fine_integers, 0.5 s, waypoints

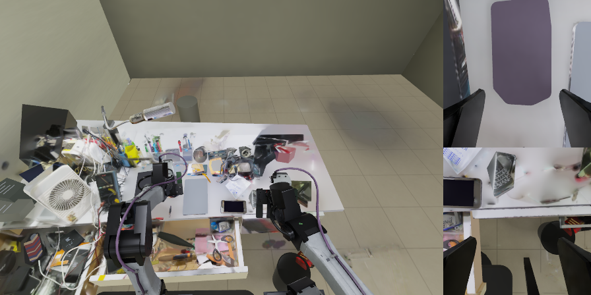R 280 -174 169, 77 -1 -64, -2 -100 -1, 86. L 443 252 42, 66 5 -75, 7 -100 -1, 80. Camera -88 14 886, 69 -1 -73, -3 -100 -1
27974,-17384,16941,28434,-397,13253,8648,44286,25206,4249,-29090,-998,-10990,7959

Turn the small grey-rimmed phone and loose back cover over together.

27972,-17385,16952,28432,-399,13259,8658,43085,18031,8486,-29690,5261,-13446,8514
